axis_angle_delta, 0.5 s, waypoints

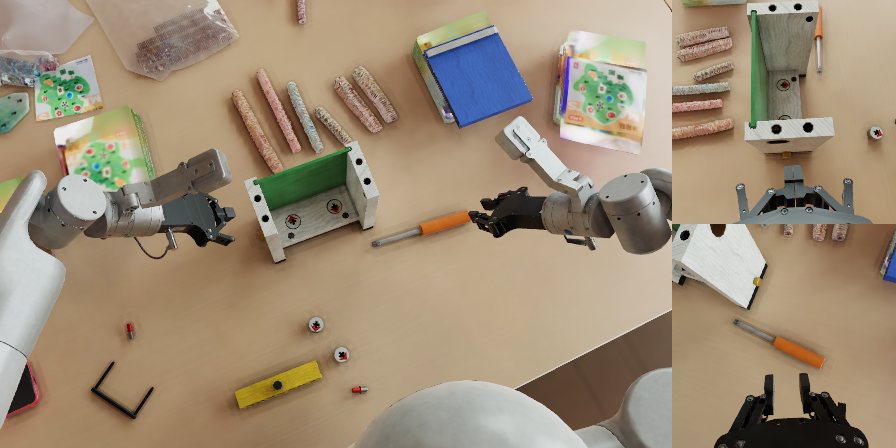R 347 -248 163, 43 40 -81, 45 -87 -19, 24. L 454 124 200, 3 -65 -76, -100 -5 0, 0. Camera 130 64 1126, 27 -9 -96, -32 -95 0

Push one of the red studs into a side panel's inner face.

right position: -6.1 12.5 -3.1; rotation: -0.44 0.47 0.76 24.0; gripper: 2.3
left position: -3.4 -2.0 -3.7; rotation: -1.00 0.00 0.01 9.8
